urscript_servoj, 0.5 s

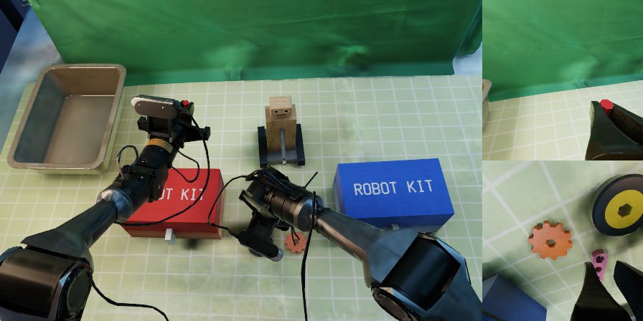R joints 50 123 -95 -12 62 -100, 316 16 35, 18 -5 -98, 43 90 3, 29. L joints -12 102 -56 0 -24 0, 501 202 176, 94 -18 -30, -19 -98 0, 11. Camera -2 5 851, 49 10 -87, 5 -100 -8
servoj([0.8812, 2.1474, -1.6554, -0.2054, 1.0777, -1.7417]) # right
rq_move(180) # right
servoj([-0.2030, 1.7728, -0.9718, -0.0024, -0.4262, -0.0051]) # left
rq_move(226) # left

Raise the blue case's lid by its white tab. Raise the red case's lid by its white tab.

servoj([0.8353, 1.8956, -1.3881, -0.1202, 0.9945, -1.4412]) # right
servoj([-0.2773, 1.7542, -0.9453, -0.0571, -0.4343, 0.0377]) # left
rq_move(255) # left
